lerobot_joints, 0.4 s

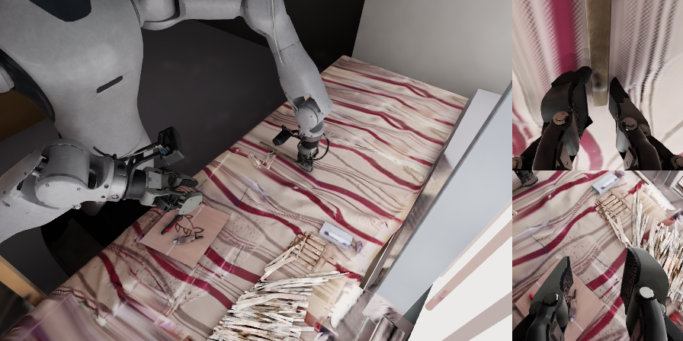R joints -65 -58 67 -128 -40 -7 66, 404 -37 315, 49 71 -51, 81 -59 -3, 46. L joints -5 -47 55 -64 144 -5 37, 419 440 14, 1 4 -100, 0 100 4, 15. Camera 773 -302 859, -42 53 -74, 78 62 0
{"right_j1.pos": -65.0, "right_j2.pos": -57.5, "right_j3.pos": 67.5, "right_j4.pos": -128.4, "right_j5.pos": -39.9, "right_j6.pos": -6.9, "right_j7.pos": 65.7, "right_grip.pos": 38, "left_j1.pos": -4.8, "left_j2.pos": -47.4, "left_j3.pos": 55.0, "left_j4.pos": -64.0, "left_j5.pos": 143.8, "left_j6.pos": -5.0, "left_j7.pos": 36.9, "left_grip.pos": 12}

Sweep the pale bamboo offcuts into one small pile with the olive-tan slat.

{"right_j1.pos": -65.0, "right_j2.pos": -57.5, "right_j3.pos": 67.5, "right_j4.pos": -128.4, "right_j5.pos": -39.9, "right_j6.pos": -6.9, "right_j7.pos": 65.7, "right_grip.pos": 38, "left_j1.pos": -6.1, "left_j2.pos": -46.5, "left_j3.pos": 55.3, "left_j4.pos": -65.3, "left_j5.pos": 144.3, "left_j6.pos": -4.8, "left_j7.pos": 37.3, "left_grip.pos": 0}
